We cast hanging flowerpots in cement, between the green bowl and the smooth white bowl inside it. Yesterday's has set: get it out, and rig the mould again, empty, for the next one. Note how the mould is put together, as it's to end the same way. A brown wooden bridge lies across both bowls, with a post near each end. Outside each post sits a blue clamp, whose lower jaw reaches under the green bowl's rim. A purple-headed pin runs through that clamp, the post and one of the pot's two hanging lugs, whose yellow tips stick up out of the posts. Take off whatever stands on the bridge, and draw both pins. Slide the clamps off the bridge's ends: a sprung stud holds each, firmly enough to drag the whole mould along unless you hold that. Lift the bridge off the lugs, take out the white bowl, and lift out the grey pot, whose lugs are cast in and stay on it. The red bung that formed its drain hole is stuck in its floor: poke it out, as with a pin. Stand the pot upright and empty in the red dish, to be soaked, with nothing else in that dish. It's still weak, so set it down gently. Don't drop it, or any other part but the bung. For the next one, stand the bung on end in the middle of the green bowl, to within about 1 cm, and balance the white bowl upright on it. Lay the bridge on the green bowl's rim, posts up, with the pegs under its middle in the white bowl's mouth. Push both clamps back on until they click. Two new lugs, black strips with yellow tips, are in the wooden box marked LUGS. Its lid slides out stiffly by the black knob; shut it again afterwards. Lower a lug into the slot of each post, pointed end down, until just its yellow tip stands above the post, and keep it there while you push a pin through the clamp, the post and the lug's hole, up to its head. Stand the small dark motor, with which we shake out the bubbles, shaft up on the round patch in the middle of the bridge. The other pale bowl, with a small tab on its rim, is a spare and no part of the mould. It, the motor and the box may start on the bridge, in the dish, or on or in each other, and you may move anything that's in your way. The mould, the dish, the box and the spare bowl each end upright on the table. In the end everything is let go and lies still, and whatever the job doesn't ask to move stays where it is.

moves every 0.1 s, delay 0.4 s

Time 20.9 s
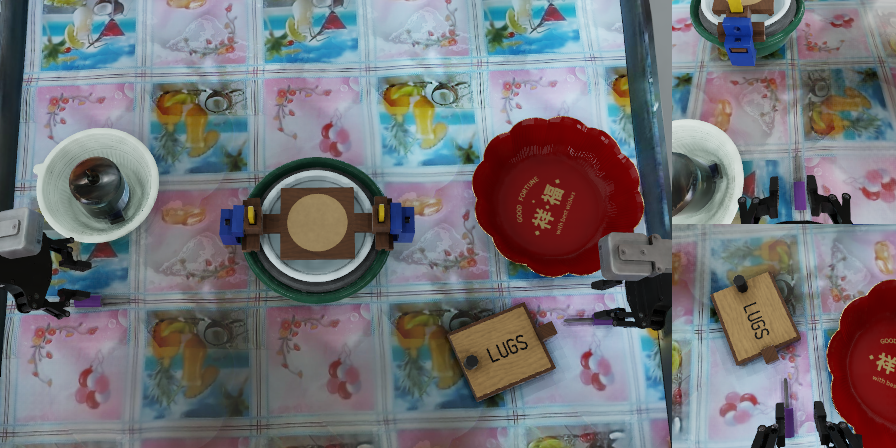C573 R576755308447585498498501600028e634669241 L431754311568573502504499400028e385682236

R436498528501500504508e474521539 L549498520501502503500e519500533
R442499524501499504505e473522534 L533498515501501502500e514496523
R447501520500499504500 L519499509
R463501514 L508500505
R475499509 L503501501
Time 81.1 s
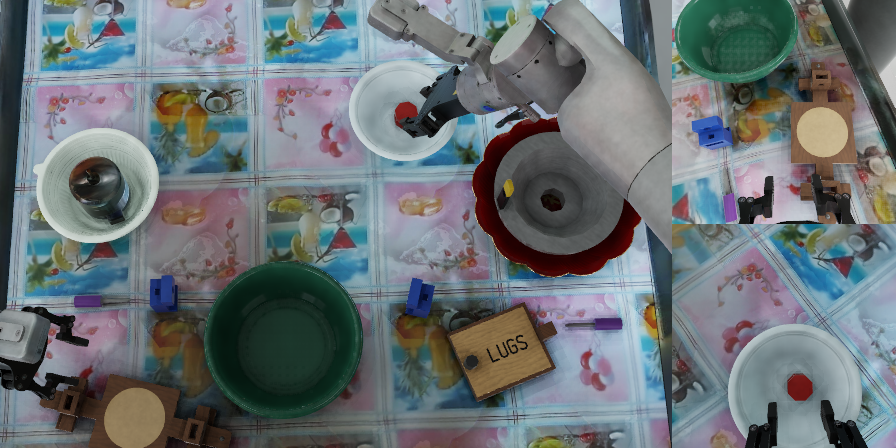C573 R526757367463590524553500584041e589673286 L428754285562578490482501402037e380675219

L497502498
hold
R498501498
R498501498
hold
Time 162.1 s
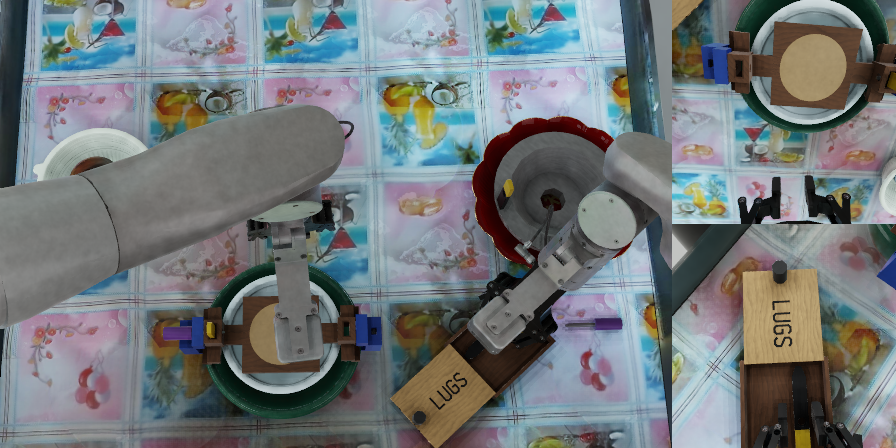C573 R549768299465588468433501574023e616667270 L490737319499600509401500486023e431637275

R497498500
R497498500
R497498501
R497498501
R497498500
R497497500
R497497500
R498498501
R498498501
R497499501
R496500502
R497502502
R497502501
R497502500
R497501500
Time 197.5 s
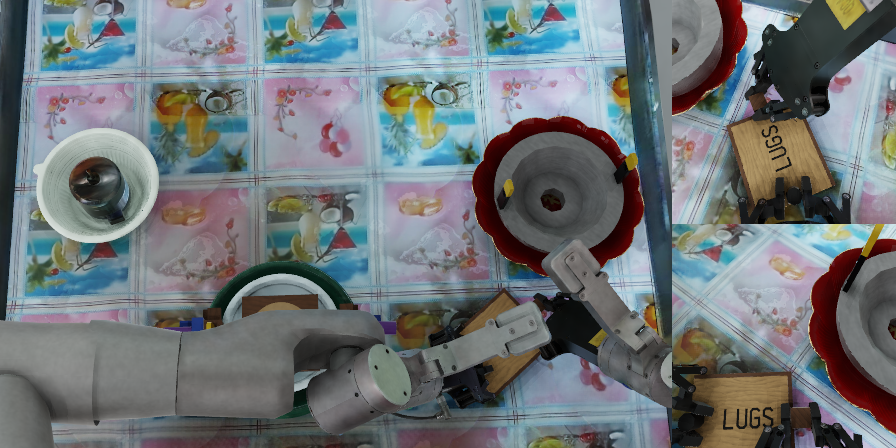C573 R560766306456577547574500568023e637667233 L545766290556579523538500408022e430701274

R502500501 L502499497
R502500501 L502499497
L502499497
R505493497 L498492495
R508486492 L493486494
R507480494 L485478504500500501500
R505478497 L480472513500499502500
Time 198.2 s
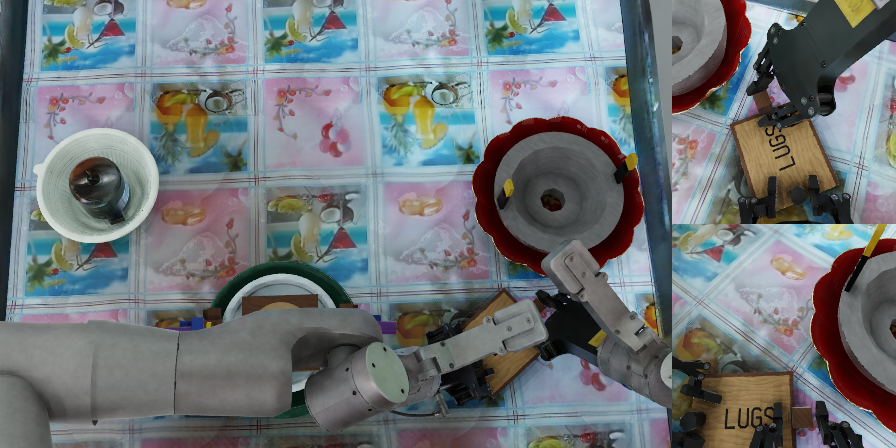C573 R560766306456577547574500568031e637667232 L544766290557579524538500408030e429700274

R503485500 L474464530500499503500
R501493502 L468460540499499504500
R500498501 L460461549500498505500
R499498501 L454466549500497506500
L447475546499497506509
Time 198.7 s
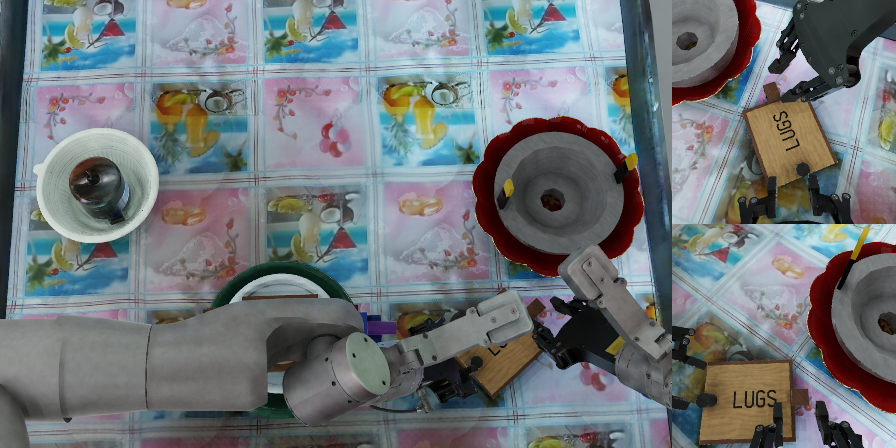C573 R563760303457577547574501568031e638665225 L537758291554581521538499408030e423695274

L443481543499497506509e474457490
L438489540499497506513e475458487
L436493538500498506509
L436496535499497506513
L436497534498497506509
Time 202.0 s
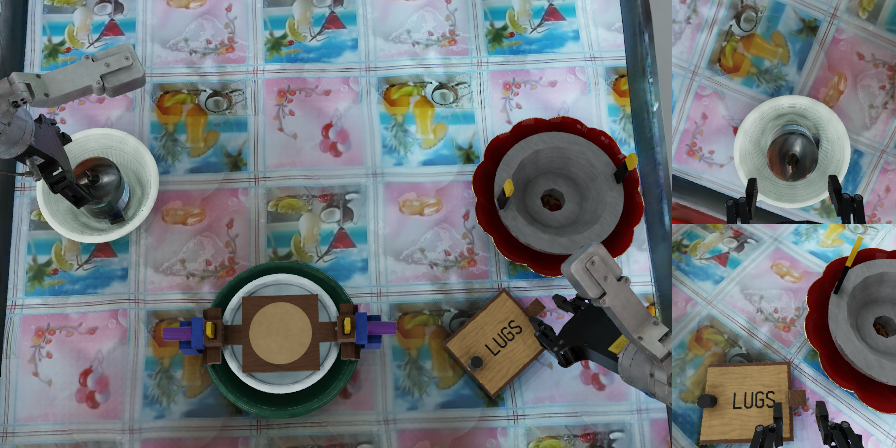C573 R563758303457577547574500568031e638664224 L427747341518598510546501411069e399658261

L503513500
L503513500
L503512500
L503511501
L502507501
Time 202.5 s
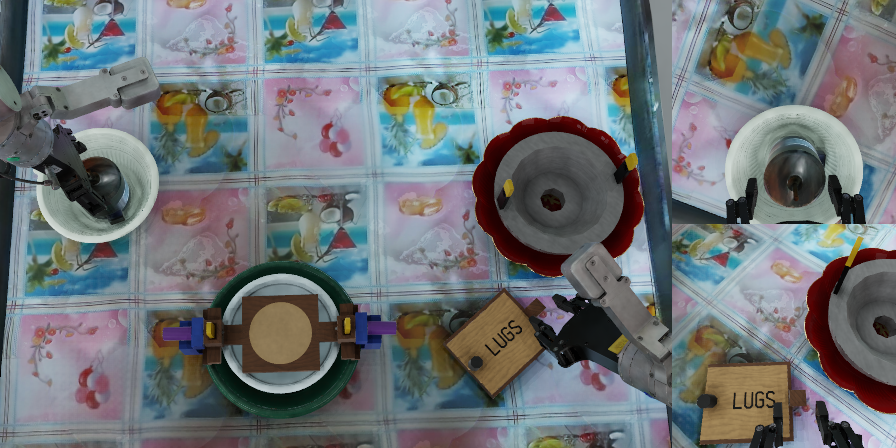C573 R563758303457577547574500568031e638664224 L429757342518598510546501411069e401662264

L502503500
L501500500500499500460
L501500500499499500460
L501500499500500500460
L501500499500500500460
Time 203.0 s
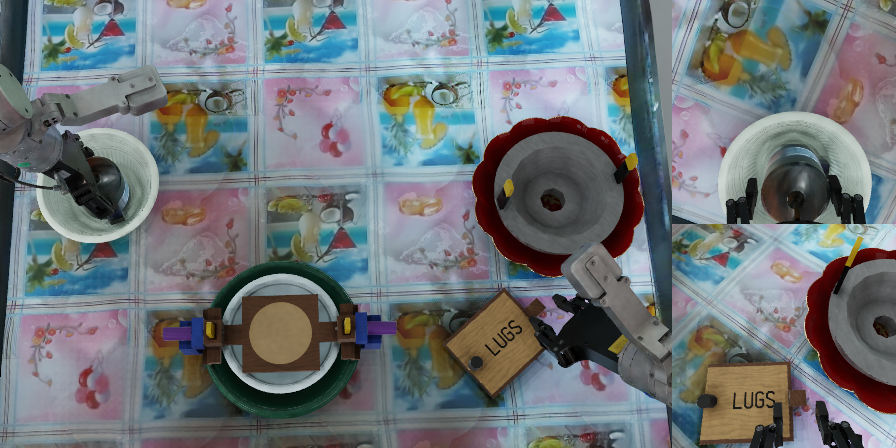C573 R563758303457577547574500568031e638664224 L430760342518598510546500411069e402664265

L501501499500500500460
hold
hold
hold
hold
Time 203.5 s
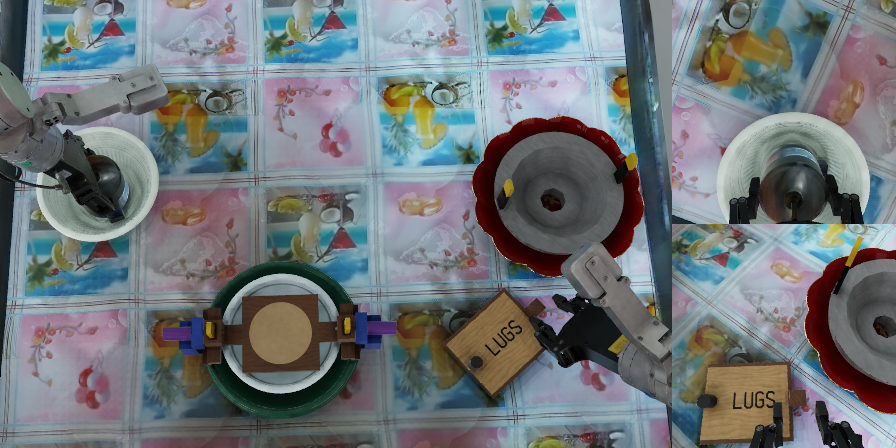C573 R563758303457577547574500568031e638664224 L430760342518598510546500411063e402664265

L500493499
L500486499
L501471500
L501459502
L515464492
L526474481502499500490
L542480467500499499490
L548478463501499499490
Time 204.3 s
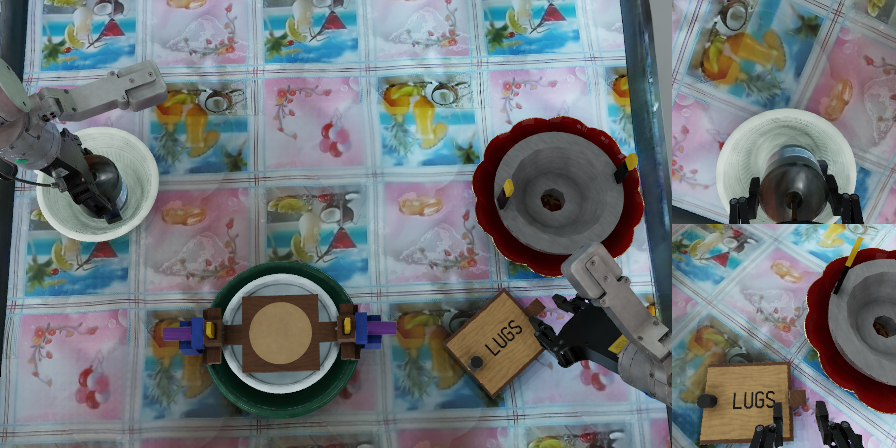C573 R563758303457577547574500568031e638664224 L431754341518598508546499411063e401661264

L552477461501499498490
L551478461
L550479460501500499490
L551481458501499500490
L551481459
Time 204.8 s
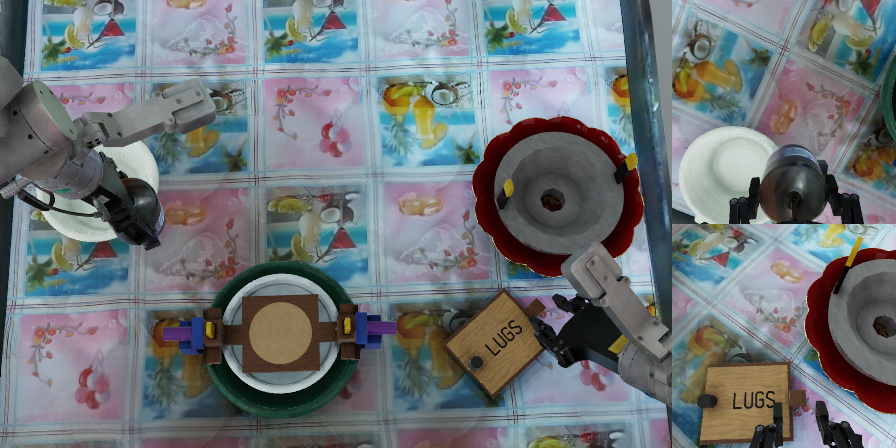C573 R563758303457577547574500568031e638664224 L447743327517598509550500413063e397656258

L550479459502499501490e519465510
L547479460e524460510
L543482464e529454508
L526497479502501502490
L512511492503500502490
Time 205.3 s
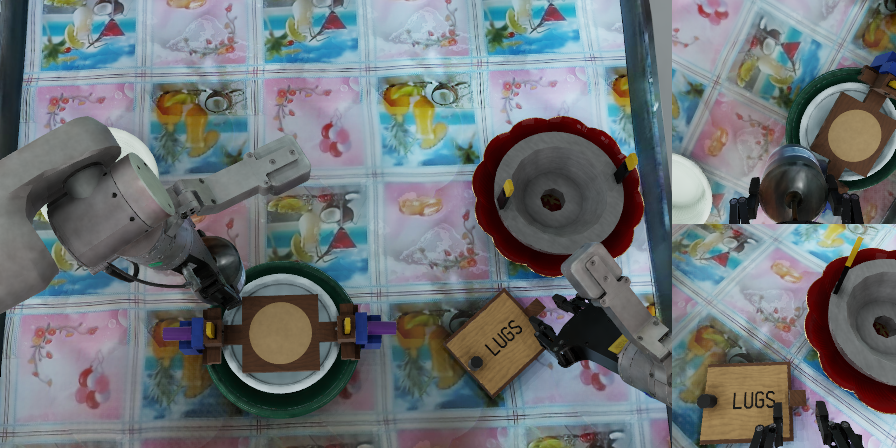C573 R563758303457577547574500568031e638664224 L472735308518598510553498415063e398653258

L504518497
L502518497e509496505
L500510500e507494502
hold
L501498502
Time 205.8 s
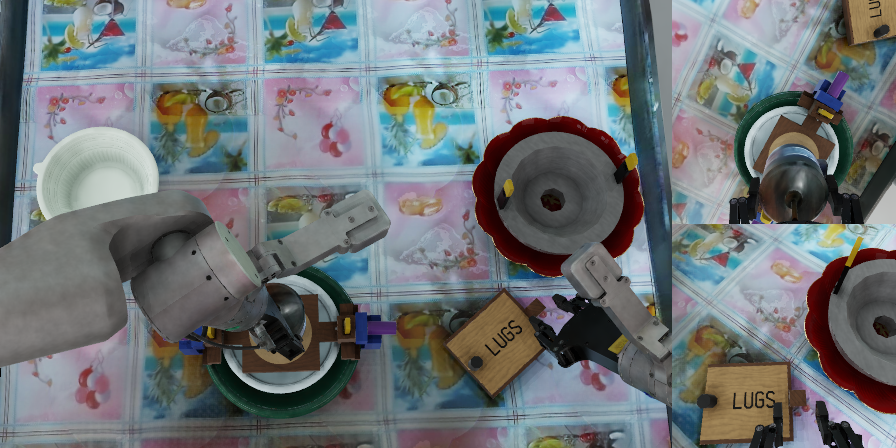C573 R563758303457577547574500568031e638664224 L487733296517598512554501416063e407640263

L501498502
L501498502
L501498502
L501498502
L501498502
L501499501
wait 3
L500504501
L500509501
L500512499
L499511499
L499506500e505496502
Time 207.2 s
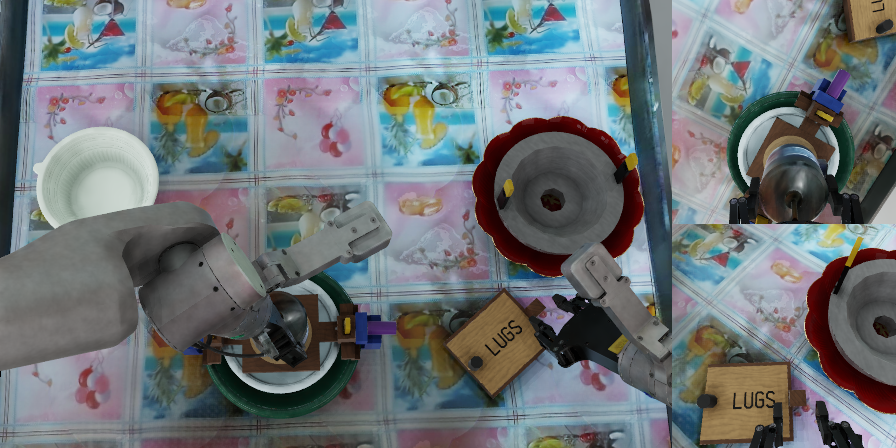C573 R563758303457577547574500568031e638664224 L487737295517598512554501416063e409640264

L499503500e504495500
L499500502500500500514
L500500502500500500507
L499500501500500500506
hold
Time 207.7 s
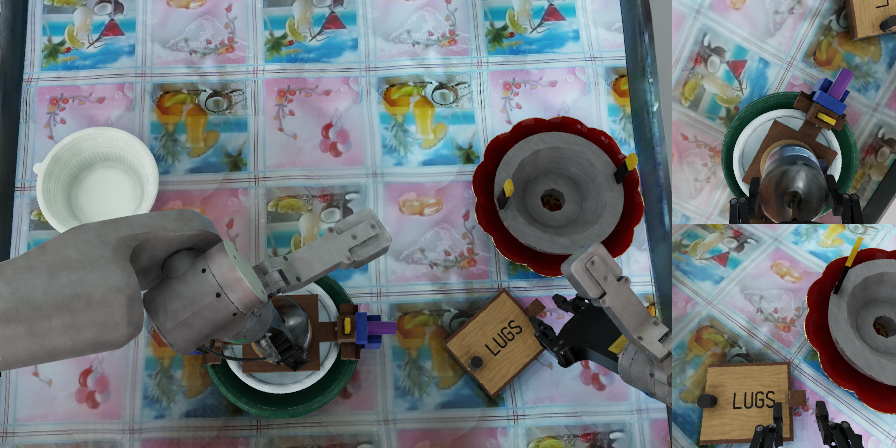C573 R563758303457577547574500568031e638664224 L487741295517598511554500416063e410640265

hold
hold
hold
hold
hold
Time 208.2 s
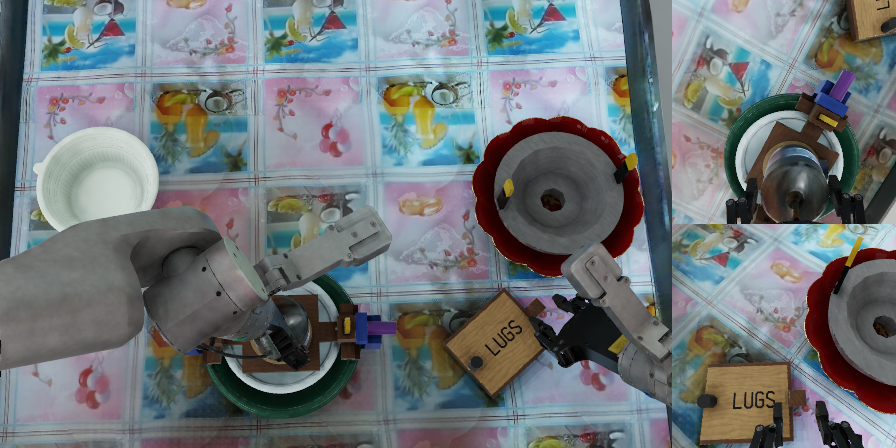C573 R563758303457577547574500568031e638664224 L488741295517598512554501416069e410639265

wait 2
L499496499
L498490498
L497478498
L496470498
L496465499e498475480
L496465499e500472478
L495474501
L497482500
L499491499
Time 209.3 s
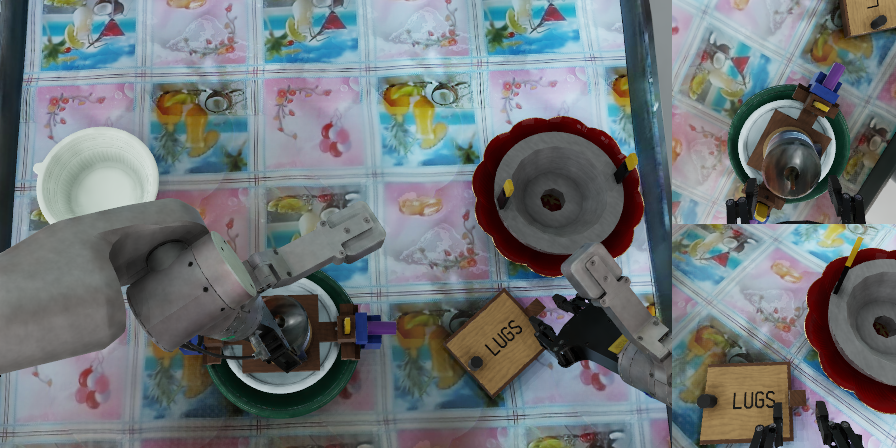C573 R563758303457577547574500568031e638664224 L486732293517598510554500416069e408636261

L501496501e503493497
Le504494498
hold
hold
hold
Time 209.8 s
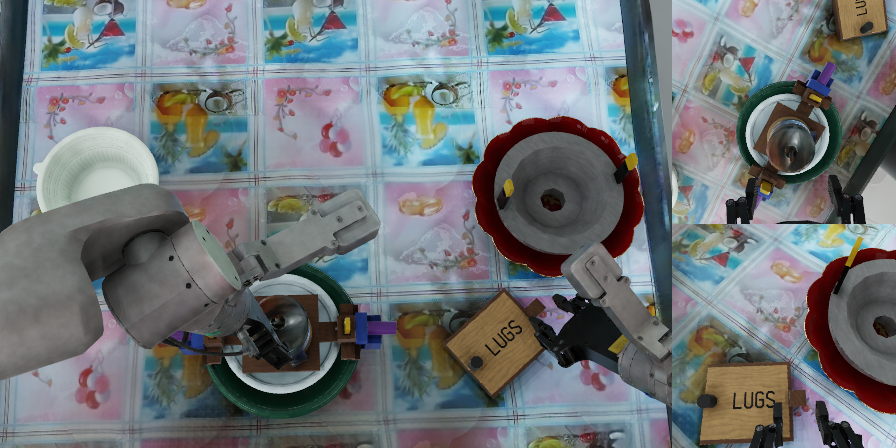C573 R563758303457577547574500568031e638664224 L484723293517598511554500416069e408629254

hold
hold
hold
hold
hold
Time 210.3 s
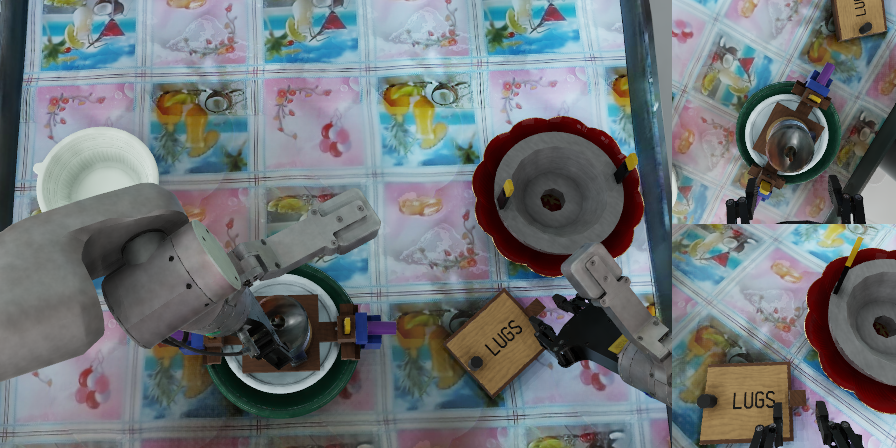C573 R563758303457577547574500568031e638664224 L484723293517598511554500416069e408627254

hold
hold
hold
hold
hold
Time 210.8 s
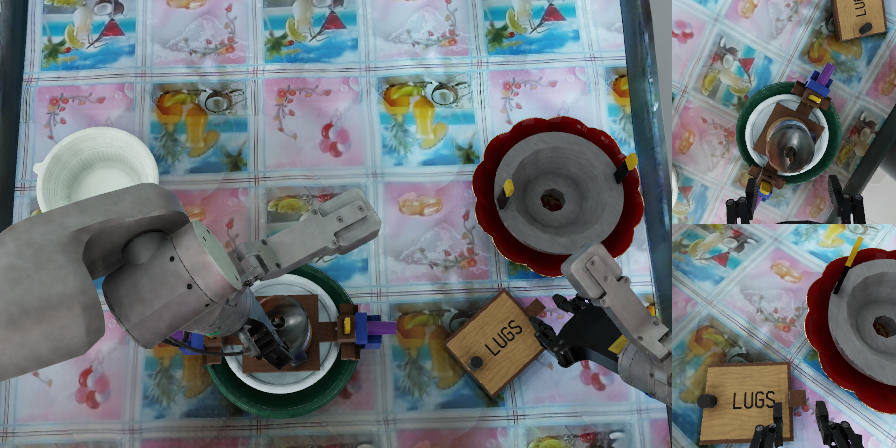C573 R563758303457577547574500568031e638664224 L484723293517598512554501416069e409627254

hold
hold
hold
hold
hold
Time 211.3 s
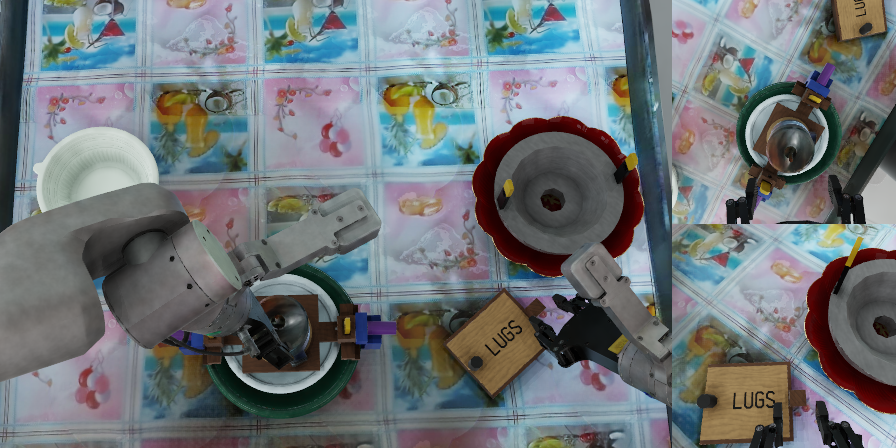C573 R563758303457577547574500568031e638664224 L484723293517598512554501416069e409627254

done
